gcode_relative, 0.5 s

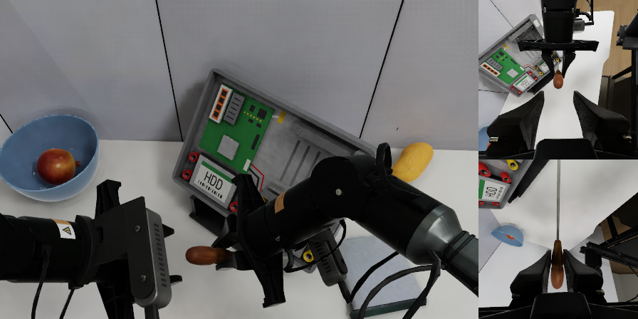R 275 62 238, 0 60 -80, -94 -28 -21, 20. L 242 127 300, 34 -55 -76, -94 -28 -22, 51. Camera 28 19 774, 61 5 -79, 6 -100 -2

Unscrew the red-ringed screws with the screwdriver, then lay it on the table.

T1 G91 G1 X-0.4 Y-0.1 Z-0.1 A0.0 B0.0 C0.0 S0.2
T2 G91 G1 X1.0 Y-1.7 Z-1.2 A0.0 B0.2 C-0.1 S51.5
